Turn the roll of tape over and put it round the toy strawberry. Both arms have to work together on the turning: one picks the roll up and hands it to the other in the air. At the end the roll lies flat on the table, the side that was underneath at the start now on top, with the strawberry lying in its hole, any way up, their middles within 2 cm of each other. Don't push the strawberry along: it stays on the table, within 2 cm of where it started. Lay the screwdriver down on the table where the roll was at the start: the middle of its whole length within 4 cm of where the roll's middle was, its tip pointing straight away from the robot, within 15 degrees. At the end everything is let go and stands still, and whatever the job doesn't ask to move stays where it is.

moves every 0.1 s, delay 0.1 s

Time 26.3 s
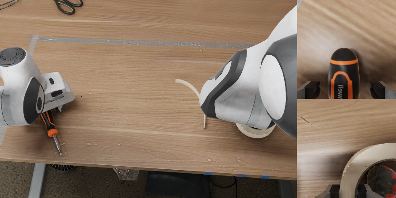C560 R572713357501600500599499486020e561568296 L424717361500600500590500543065e432570305

R501513502 L500507501
R500510502 L500507502
R500510502 L500506502
R500511501 L500506502
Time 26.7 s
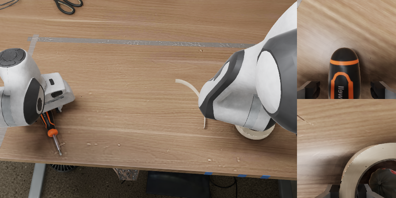C560 R572716357501600500599499486020e561570299 L424718361500600500590500543065e432570305

R500509501 L499505502
R500507501 L499505501
R500504501 L500503501500499500460
R500502501 L500502501500499500460
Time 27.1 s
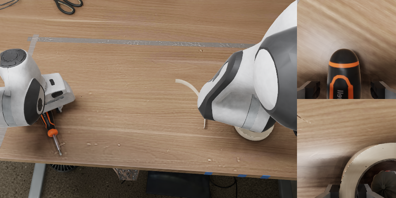C560 R572718357501600500599499486020e561571300 L424719361500600500590500544058e432571306

L500500500500500500460
L500499500500500500462
L501499500500500500462
L501499500500500500462
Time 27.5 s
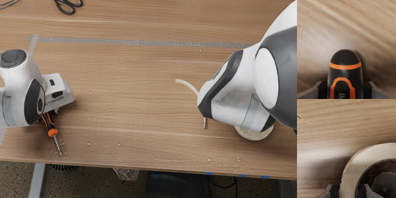C560 R572718357500600500599500486020e561571301 L424719361500600500590500544039e432572306

hold
hold
hold
hold
hold
